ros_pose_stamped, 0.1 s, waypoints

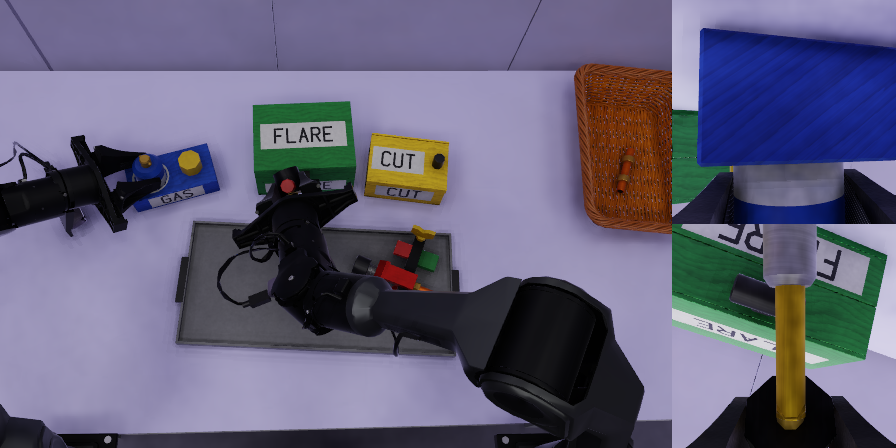R 358 25 133, 84 10 -53, -28 92 -28, 34. L 421 250 54, 46 -79 -40, 86 50 -1, 44. Camera -4 -6 855, 39 -4 -92, -1 -100 4
right_pose: {position: {x: 0.3575, y: 0.0254, z: 0.1331}, orientation: {x: -0.196, y: 0.854, z: -0.053, w: 0.479}}
right_gripper: {position: 0.0341}
left_pose: {position: {x: 0.4213, y: 0.2496, z: 0.0545}, orientation: {x: 0.415, y: 0.728, z: -0.274, w: 0.472}}
left_gripper: {position: 0.0438}

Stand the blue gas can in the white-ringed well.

right_pose: {position: {x: 0.3576, y: 0.0252, z: 0.1332}, orientation: {x: -0.192, y: 0.854, z: -0.051, w: 0.480}}
right_gripper: {position: 0.0000}
left_pose: {position: {x: 0.4217, y: 0.2498, z: 0.0545}, orientation: {x: 0.421, y: 0.725, z: -0.270, w: 0.473}}
left_gripper: {position: 0.0602}
